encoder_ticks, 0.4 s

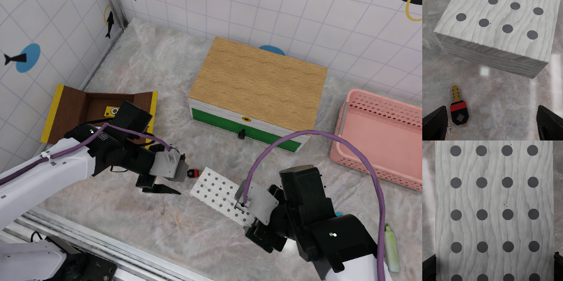R joints 36 89 67 -48 -18 -41, 252 -64 137, 8 44 -90, 98 -18 0, 74. L joints -12 87 52 -37 44 64, 271 132 115, 8 -72 -69, -99 -12 1, 66. Camera 144 0 753, 36 14 -92, 35 -94 0
2461,3063,2813,1497,1841,1579,74,1910,3040,2634,1629,2549,2778,66

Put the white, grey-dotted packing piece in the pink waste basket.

2381,3068,2914,1411,1871,1629,63,1966,3053,2492,1925,2600,2648,53
